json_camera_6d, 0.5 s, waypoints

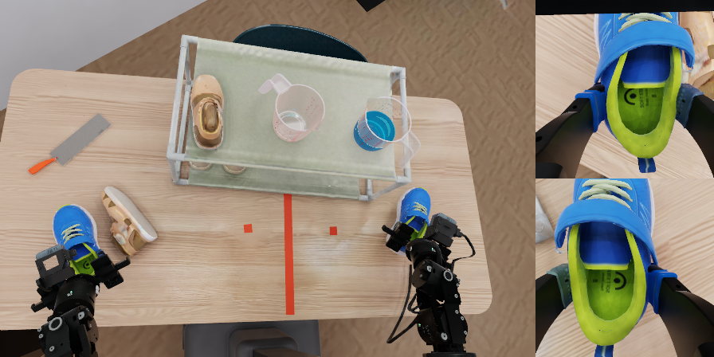R 319 124 842, 11 -28 95, 86 50 5, 52. L -340 158 696, -35 -30 89, 88 -44 19, 52. Camera 864, 17 -27 -95
{"right": {"position": [0.319, 0.124, 0.842], "rotation": [0.491, -0.819, -0.298, 0.865, 0.500, 0.051], "gripper": 0.052}, "left": {"position": [-0.340, 0.158, 0.696], "rotation": [-0.330, -0.847, -0.418, 0.878, -0.438, 0.194], "gripper": 0.052}}

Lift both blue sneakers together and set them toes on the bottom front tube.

{"right": {"position": [0.232, 0.184, 0.833], "rotation": [0.334, -0.898, -0.286, 0.942, 0.305, 0.142], "gripper": 0.010}, "left": {"position": [-0.237, 0.142, 0.701], "rotation": [-0.206, -0.888, -0.411, 0.950, -0.282, 0.133], "gripper": 0.010}}
